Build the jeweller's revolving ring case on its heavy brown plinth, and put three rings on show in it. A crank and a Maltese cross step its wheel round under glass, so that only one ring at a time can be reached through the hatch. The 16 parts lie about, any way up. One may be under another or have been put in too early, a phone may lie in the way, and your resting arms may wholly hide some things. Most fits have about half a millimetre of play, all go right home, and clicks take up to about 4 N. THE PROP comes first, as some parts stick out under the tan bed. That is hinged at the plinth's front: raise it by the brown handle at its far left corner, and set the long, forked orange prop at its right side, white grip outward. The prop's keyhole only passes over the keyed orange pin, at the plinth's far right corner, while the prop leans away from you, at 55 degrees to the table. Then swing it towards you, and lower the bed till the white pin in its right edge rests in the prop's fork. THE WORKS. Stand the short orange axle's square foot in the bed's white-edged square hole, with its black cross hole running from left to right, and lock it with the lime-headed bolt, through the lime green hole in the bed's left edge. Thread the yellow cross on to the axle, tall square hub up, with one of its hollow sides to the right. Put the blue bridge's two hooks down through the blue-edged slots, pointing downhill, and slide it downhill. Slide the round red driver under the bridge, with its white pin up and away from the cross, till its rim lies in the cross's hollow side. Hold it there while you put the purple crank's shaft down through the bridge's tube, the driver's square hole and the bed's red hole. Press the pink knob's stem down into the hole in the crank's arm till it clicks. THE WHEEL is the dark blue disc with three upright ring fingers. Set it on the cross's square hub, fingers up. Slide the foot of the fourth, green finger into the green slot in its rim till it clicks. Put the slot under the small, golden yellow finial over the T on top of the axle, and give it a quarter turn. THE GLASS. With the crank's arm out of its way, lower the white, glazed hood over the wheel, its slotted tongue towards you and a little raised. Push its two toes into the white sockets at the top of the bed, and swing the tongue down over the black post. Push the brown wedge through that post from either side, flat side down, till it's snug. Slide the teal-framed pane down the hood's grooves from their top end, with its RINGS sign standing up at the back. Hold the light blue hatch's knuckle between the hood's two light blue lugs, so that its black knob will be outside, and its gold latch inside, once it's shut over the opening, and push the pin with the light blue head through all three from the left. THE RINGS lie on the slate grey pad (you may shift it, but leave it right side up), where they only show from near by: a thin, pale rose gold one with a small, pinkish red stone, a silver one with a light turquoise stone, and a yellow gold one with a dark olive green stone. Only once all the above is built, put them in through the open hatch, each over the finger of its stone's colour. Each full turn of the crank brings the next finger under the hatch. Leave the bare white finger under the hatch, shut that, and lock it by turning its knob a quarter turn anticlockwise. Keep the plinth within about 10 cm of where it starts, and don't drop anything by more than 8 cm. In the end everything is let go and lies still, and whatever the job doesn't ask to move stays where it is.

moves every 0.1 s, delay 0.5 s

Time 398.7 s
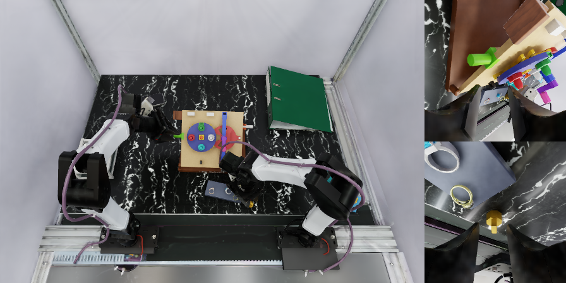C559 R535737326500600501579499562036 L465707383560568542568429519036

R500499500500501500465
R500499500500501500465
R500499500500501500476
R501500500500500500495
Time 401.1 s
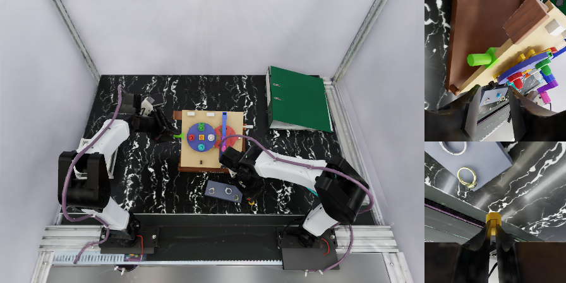C559 R535729326500600501578500562006 L465707383560568542568429519036

R496478501503498501495
R493455502507496503495
R489435505511497505495
R490427506514497507495
R491431507515502506495
R492438510515506506495
R487447517514512506495
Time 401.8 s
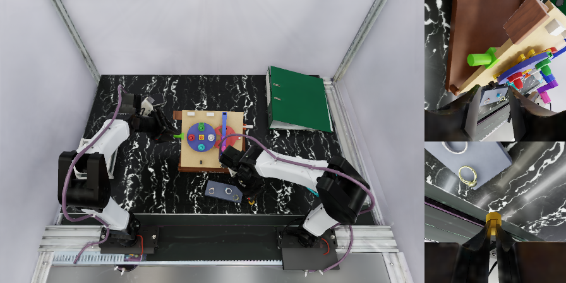C559 R534727326499600502578500562006 L465707383560568542568429519036

R482453524514516508495
R475461531514520508495
R470470536513522508495
R466484539511522506495
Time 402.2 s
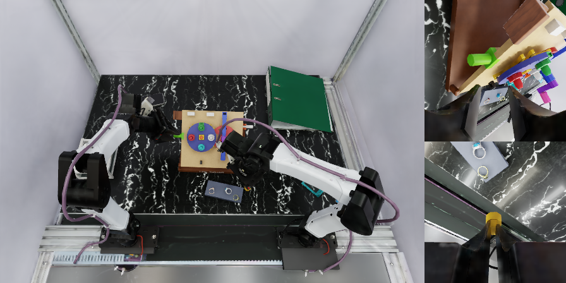C559 R529703330486598517577499564006 L465707383560568542568429519036

R465493540509522506495
R467497536508520505495
R463500538509519506495
R460503540509519506495
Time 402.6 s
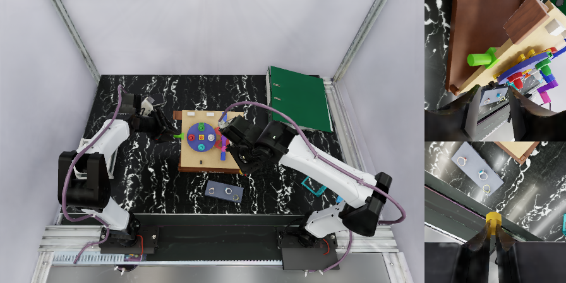C559 R524686337479592534585500553006 L465707383560568542568429519036

R458506542510519506495
R457513541509519505495
R457518540509519504495
R458521539509518504495
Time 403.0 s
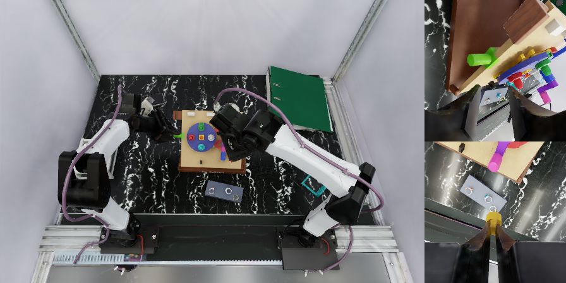C559 R516682346483588544593500537006 L465707383560568542568429519036

R467516529508514503495
R469519527508513503495
R471520525508513502495
R470520524508512502495
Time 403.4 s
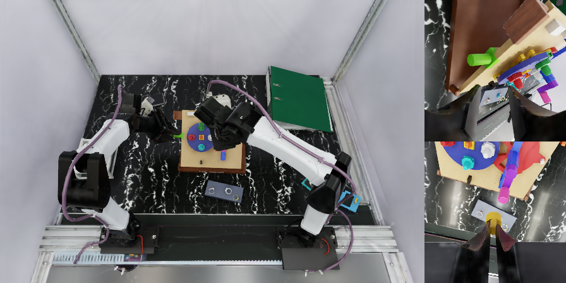C559 R507684357488585551598500522006 L465707383560568542568429519036

R472523522507510501495
R476523517506509500495
R481515513506507501495
R482512512506506501495
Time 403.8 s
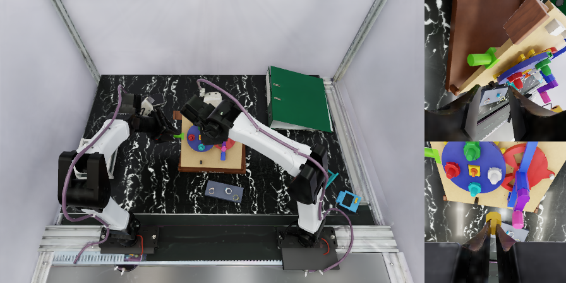C559 R500690365495584555600499509006 L465707383560568542568429519036

R484512510506505501495
R484512510506504501495
R487514510505504500495
R488514510504503501495
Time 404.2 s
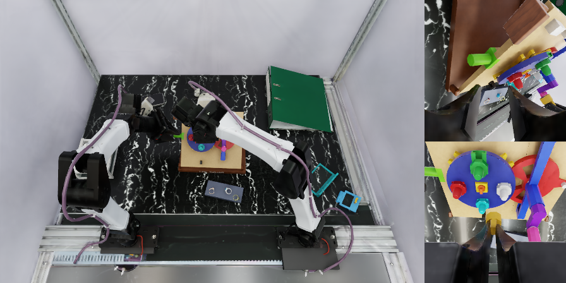C559 R494695370501582557600498501006 L465707383560568542568429519036

R489513510504503501495
R489512511504502501495
R489514510504502501495
R490515511504502501495
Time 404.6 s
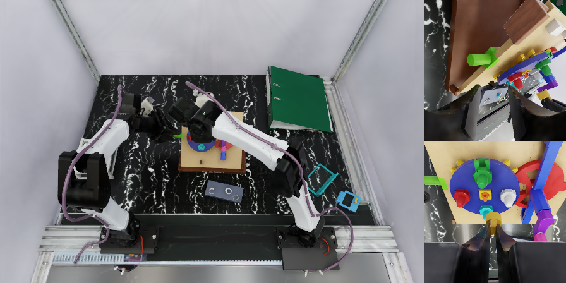C559 R493697371503581558600498497006 L465707383560568542568429519036

R492515510504502500495
R493514509503502500495
R495515507503502499495
R496514507502502499495
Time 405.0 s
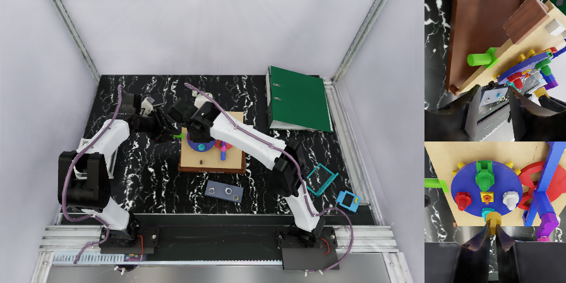C559 R492698372503581559600499497006 L465707383560568542568429519036

R496514507502502499495
R496513506502502498495
R497513506502502498495
R498510504
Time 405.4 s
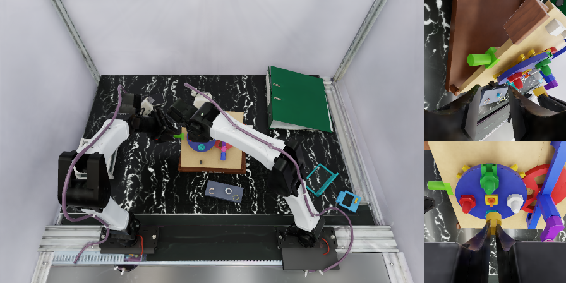C559 R491699373502580560600500497006 L465707383560568542568429519036

R498504502
R499498500
R499496499
R499497499
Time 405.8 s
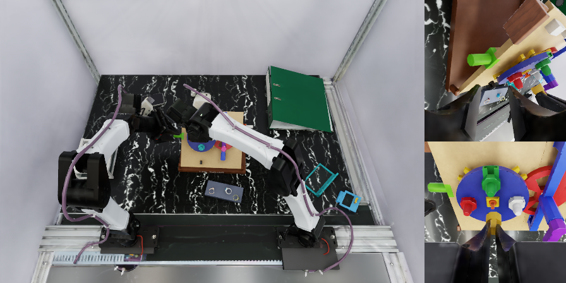C559 R490700374503580560600500496006 L465707383560568542568429519036

R499497498
R499497498
R499497498
R499497498
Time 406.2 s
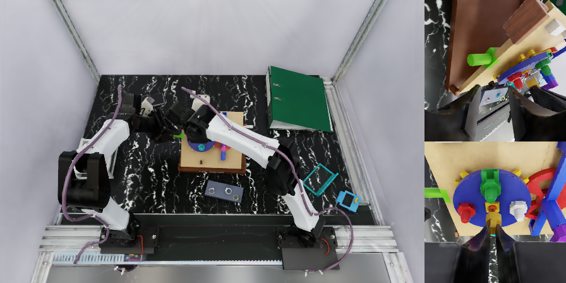C559 R490703375505579561600498495006 L465707383560568542568429519036

R499498498
R500498499
R500498499
hold
R499499499
R499499500
R499500500500500501495
hold
R499501501
R499501501501501502495
R499502501
R498502501
R499501501
R499499502
R499500502
hold
R500501501
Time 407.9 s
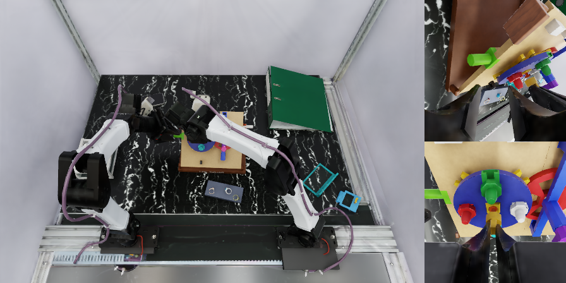C559 R490704375505579561600499494006 L465707383560568542568429519036

R500502501
R500502501
R500501502
R500501502
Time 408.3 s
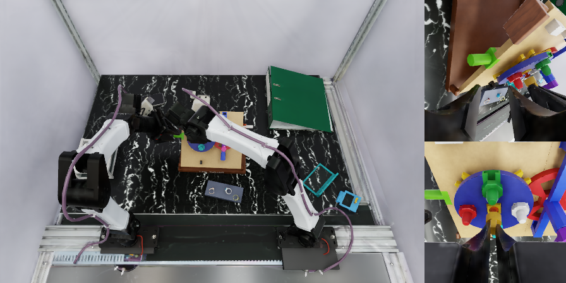C559 R489704376504579562600499494006 L465707383560568542568429519036

R500502502
R501503503
R501503503
R501504504
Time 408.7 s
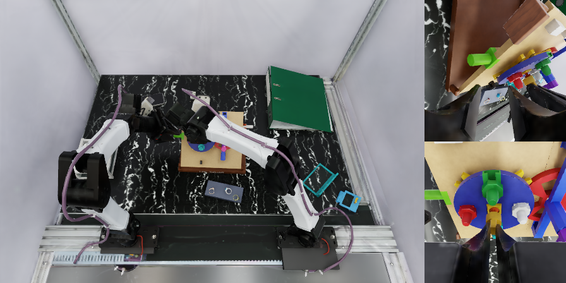C559 R489704376504579562600499494006 L465707383560568542568429519036

R501504503
R501504503
R501504503
R501504503
R501504503
R501504503
R500504503
R500504503
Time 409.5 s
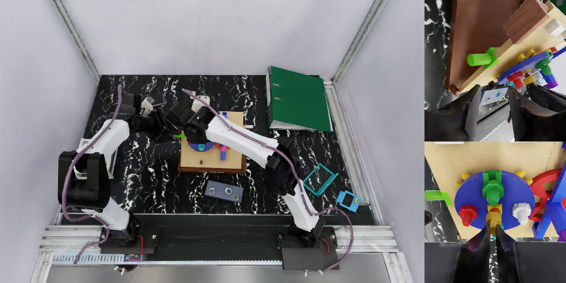C559 R489704376504578562600500494006 L465707383560568542568429519036

R500503503
R500503503
R500503503
R500503502
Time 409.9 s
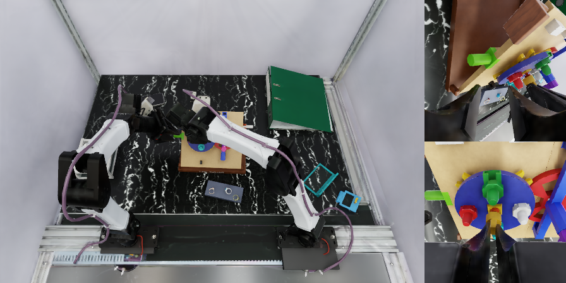C559 R489705376503578562600500494006 L465707383560568542568429519036

R500503502
R500503502
R500503502
R499503501
R498501497
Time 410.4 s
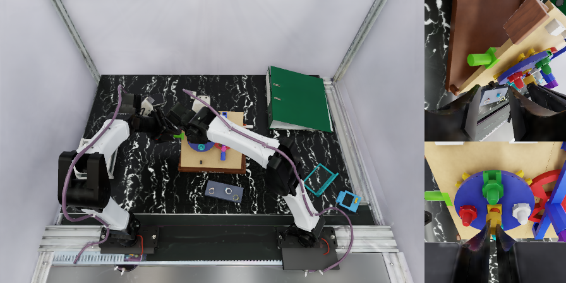C559 R489704376504578562600500494006 L465707383560568542568429519036

R498499496
R498499496
R498499496499493495495
R498500497498487491495
R498501498498481488495
R499501498498478486495
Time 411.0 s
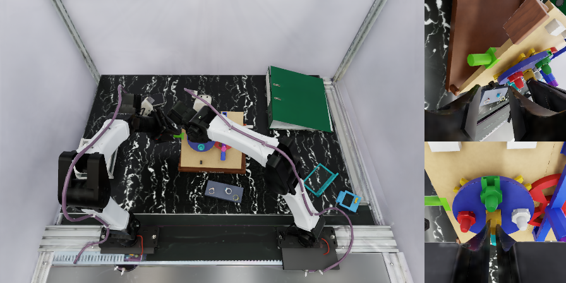C559 R490706378504578562600501493006 L465707383560568542568429519036

R499501498498477485495
R498501497499476483495
R498501497499476482495
R497501497500476482495
R497501496500476482495
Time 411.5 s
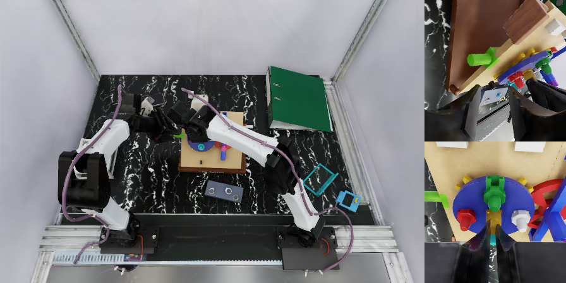C559 R490706378502579562600495503006 L465707383560568542568429519036

R498501497500476482495
R497501497499476482495
R498501497499476482495
R497501497499476482495
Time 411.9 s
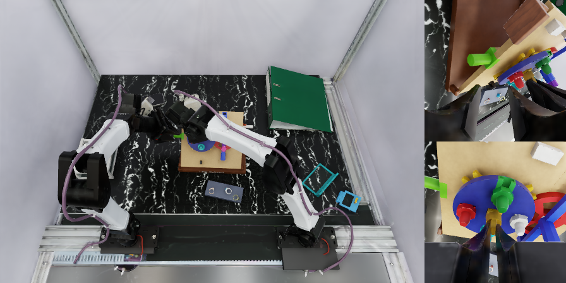C559 R489706378500580561596483523006 L465707383560568542568429519036

R497501497500476483495
R497501497500476483495
R497501497500476483495
R497501497499476483495
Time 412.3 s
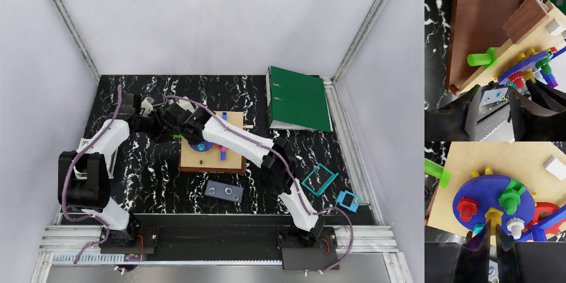C559 R489706378499580560585470542006 L465707383560568542568429519036

R497501497499476483495
R497501497499482487495
R497500497500488491495
R497500497500493495495
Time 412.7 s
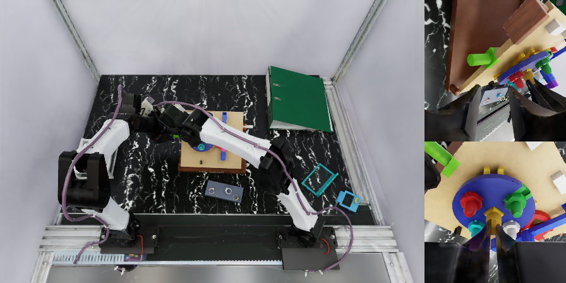C559 R489706377498580560570458559006 L465707383560568542568429519036

R497500497500496497495
R497500497500496497495
R497500497500496497495
R498500497500496497495
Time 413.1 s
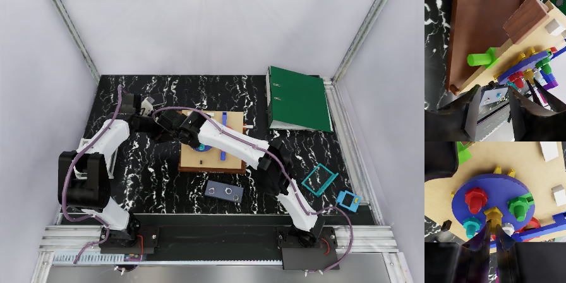C559 R489706377497581559552451570006 L465707383560568542568429519036

R498501497499497497495
R498501497
R499502497
R501502497
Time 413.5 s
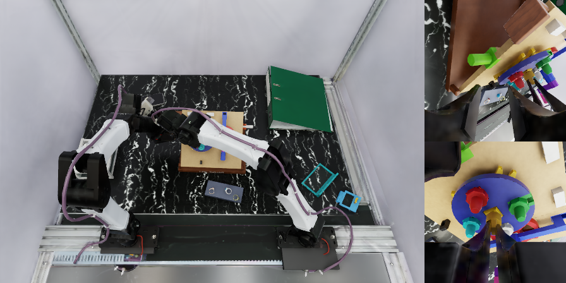C559 R489706378497581559550450571006 L465707383560568542568429519036

R502502498 L502498500
R502502499 L502498500
R502502499 L501498500
R502502499 L501498500
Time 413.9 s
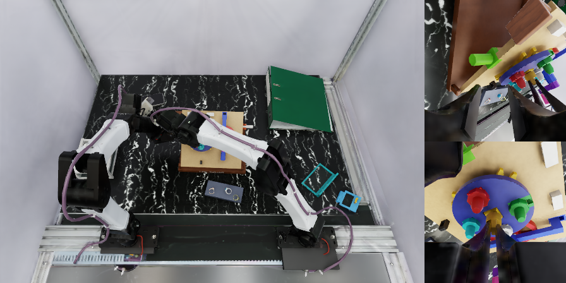C559 R488705378497581559548449572006 L464707383559569542568430520036

R502502499 L501498500
R502502499 L502498500
R502502499 L502498500
R502502499 L501498500
R502502499 L501498500
R502502498500494495495 L489497499
R502503497500488491495 L477496498
R503504497500483487495 L466494497
R503505497499480484495 L459491498
R503504498499479485495 L460488497501501501506
R501502497498481488495 L459488496500501504506
R501503497498482489495 L457487499500502512505
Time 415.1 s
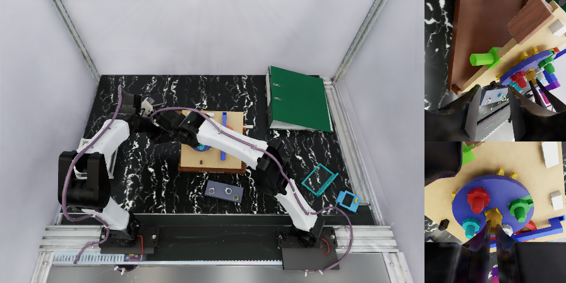C559 R488705378497581559546449573006 L464707382559569541568430520036

R501502497497483490495 L455487501499503519500
R501502497497488494495 L464492500498503519500
R501501498497493499495 L458504498495503524500
R501501498497498502495 L451515494492502527500
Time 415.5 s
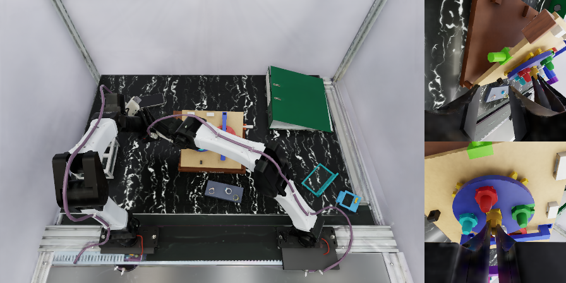C559 R488706377499581559519442579006 L452705384561566544566427519040

R501501498497501505495 L456517494491501523500
R501501499497503506495 L451519493492502525500
R501501498497503506495 L448520491492503527500
R501501499497504506495 L454518491492503524500
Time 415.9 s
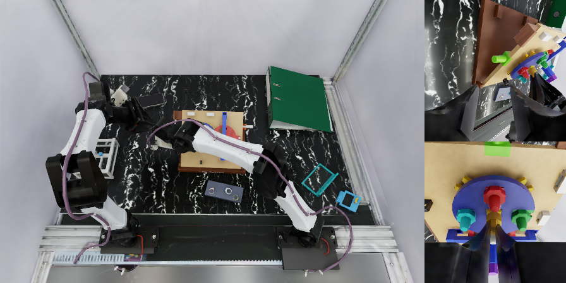C559 R488706377500580559496441580006 L443696387556568548573432511042

R501501499497504506495 L449520491491503526500
R501501499497504506495 L447522489490504527500
R501501499497504506495 L451520489490504524500
R501501499497504506495 L448524487489504524500
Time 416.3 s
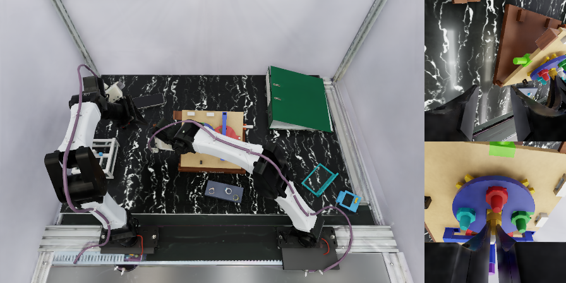C559 R488706377500580559491441580006 L434697388544577546584446510042

R501501499497504506495 L449524485489505524500
R501501499497504506495 L450524484489505524500
R501501499497503506495 L454524484489504522500
R501501499497503506495 L460522484489503519500
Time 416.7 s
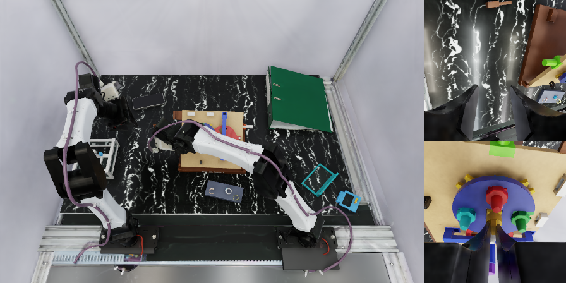C559 R488706377500580559491441580006 L424701389532584543592462507042

R501501499497503506495 L465522485490503516500
R501501499497503505495 L469521485490502514500
R501501499497503503495 L472520485491501512500
R501501498 L477518485491500510500
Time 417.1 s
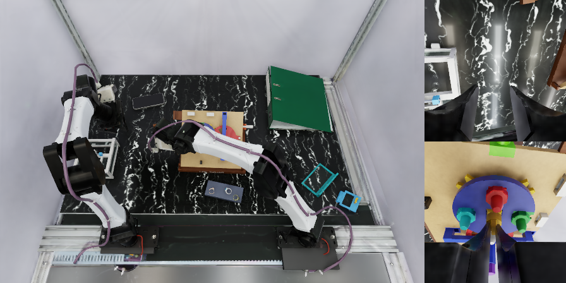C559 R488706377500580559492441580006 L414706388519590539597478503042

R501501498 L480518485491500509500
R501501498 L481518485491500509500
R501501498 L480520484491500509500
R501501498 L480521483490499509500
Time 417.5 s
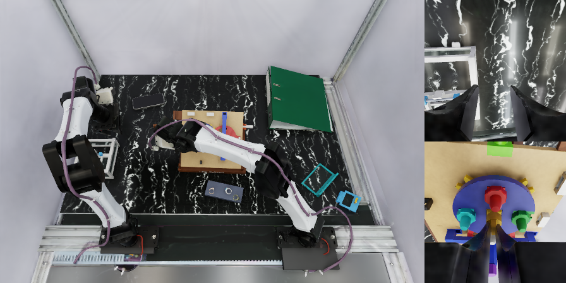C559 R488706377497581558496442581006 L408709387512592536599488499042

R501501498 L481519484491499508500
R501501498 L482516485491498508500
R501501498 L484514486492498507500
R501501498 L485512486492498506500
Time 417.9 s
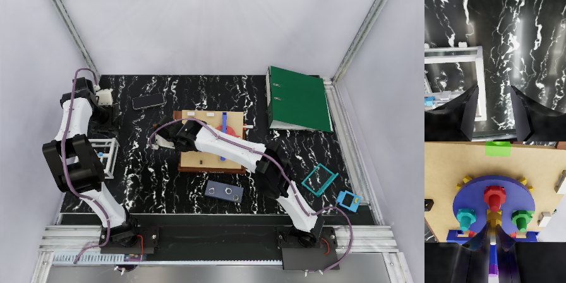C559 R488706377497581558498442581006 L406711387509593535600491497042

R501501498 L486512486492498506500
R501501498 L486512485491498506500
R501501498 L488511486492498505500
R501501498 L492508488493499504500
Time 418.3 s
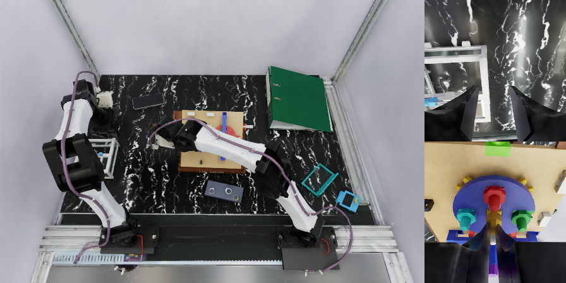C559 R488706377497581558498442581006 L405713386507594534600493497042

R501501498 L496504490495499502500
R501501498 L499500494
R501501498 L501500497
R501501498
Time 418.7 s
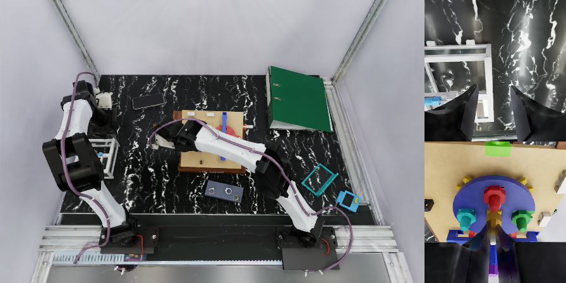C559 R488706377497581558498442581006 L403715385505594532600496498042

R501501498
R501501498 L501499502
R501501498 L501499502
R501501498 L501499502
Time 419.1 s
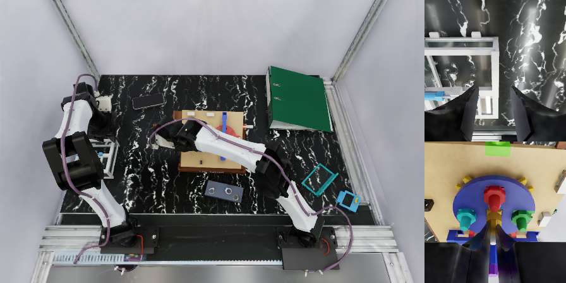C559 R488706377497581558498442581006 L401717383501596528600499499042

R501501498 L501499502
R501501498 L501499502
R501501498 L501499502
R501501498 L501499502
R501501498499499499514 L501508502502500500500
R501501498499499499514 L501517502
R501501498499499499513 L501523501
R501497500 L501524502
R499491497503500498500 L499520505503501501500
R497486493503500499500 L499517506504501501500
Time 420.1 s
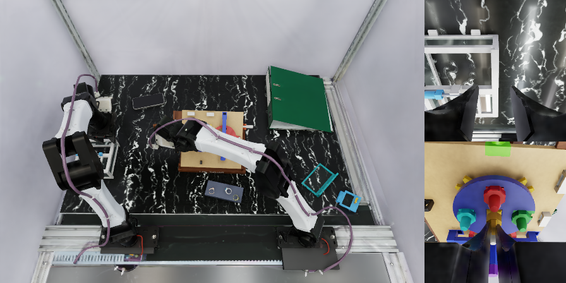C559 R488706377497581558498442581006 L401717382502596527600499499042

R494480488503500499500 L499515505504501501500
R489473485504500499500 L499514504503500501500
R499469488503502500500 L499512504
R510467491503504501500 L499510505
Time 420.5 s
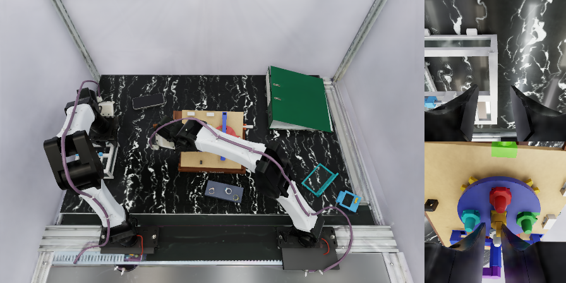C559 R488708376496583556498444583019 L402723381502597526600498499042

R528467494502506501500 L499507504
R538462496502508502500 L499505503
R545455499502509504500 L499504502
R547449500503509506500 L500503502
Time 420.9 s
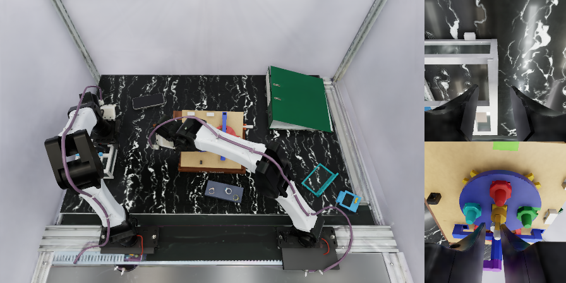C559 R488705374498584554499446584019 L402727381502596527600499499042

R546452497504509507500 L500503501
R546457493504508506500 L500503501
R531467494504505504500 L500503501
R530469494505504504521
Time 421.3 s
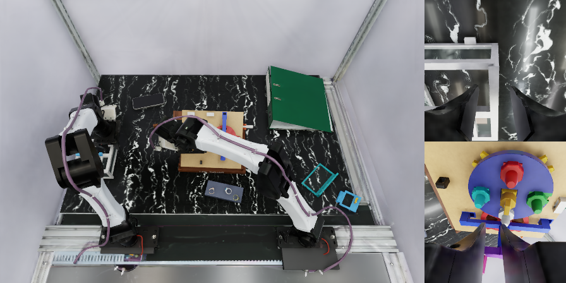C559 R494703371503587550501450587019 L402728382501596527600499499042

R532471494505504504521
R540471491505504503516
R530469496506503504500
R531469494508503505500
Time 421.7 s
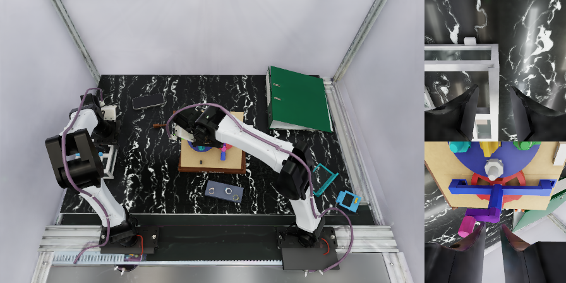C559 R509694369505588547512453587019 L402729382501596528600499499042

R532473491508502504500
R540478487508502503500
R542477488511500504500
R541478488513497505500
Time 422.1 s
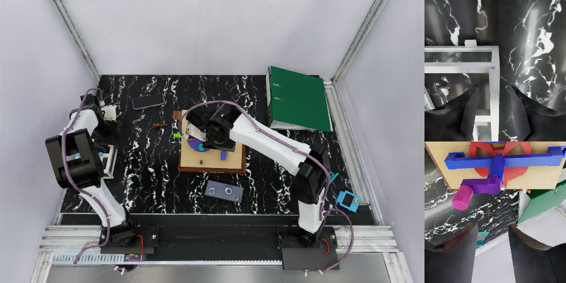C559 R519691366506589545516455588040 L401729382501596529600499499042

R538481488515495504500
R532489489518489503500
R528497489521485502500
R518497497520486502500
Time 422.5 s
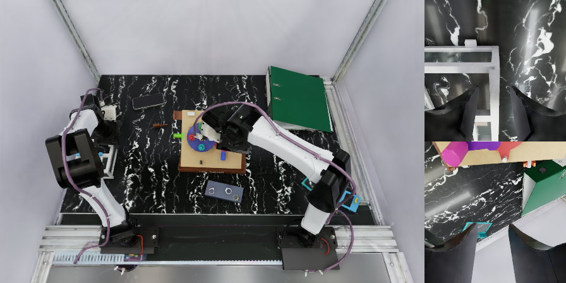C559 R530688361507589544520455587040 L401729382501596529600499499042

R506498501522483502500
R495498506524480502500
R488508503524476501500
R483509501524474501500
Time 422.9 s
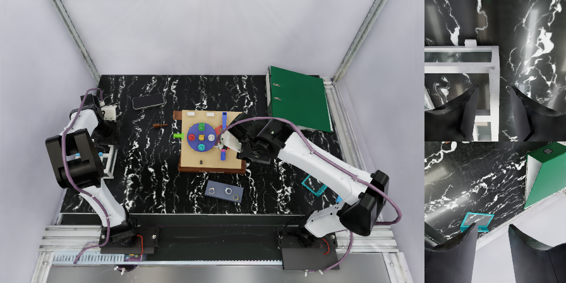C559 R544688353503587549518452586040 L401729382501596529600499499042

R473504502523474504500
R466504501522474505500
R461504497518474506500
R459505493516474507500
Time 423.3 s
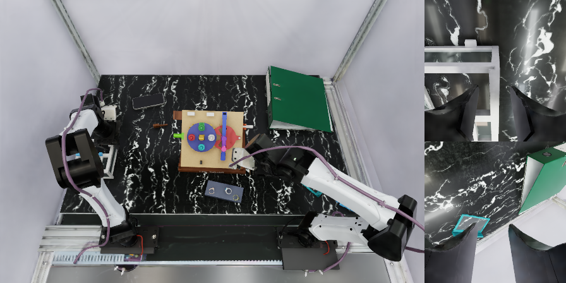C559 R551696347494582557506444582040 L401729382501596529600499499042

R466495498513481507500
R465495493510481508500
R463496488507480509500
R467497488506482509500
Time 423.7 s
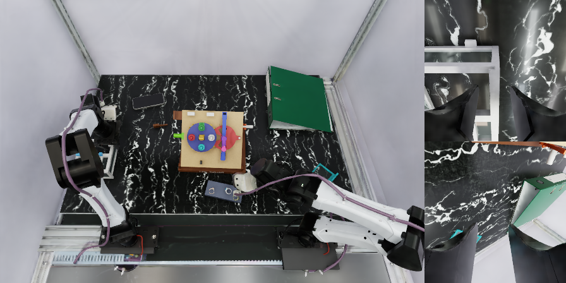C559 R547706343478576561485436575040 L401729382501596529600499499042

R468499484503482508500
R470496485502485508500
R470495485502486508500
R473494487502488508500
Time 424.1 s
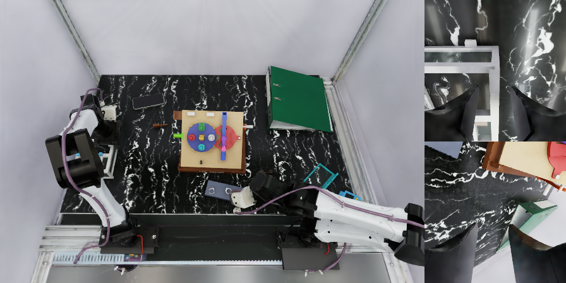C559 R541712338465574558471433568040 L401729382501596529600499499042

R477493490502490507500
R479492492502491507500
R480492493502492507500
R482491495503493506500
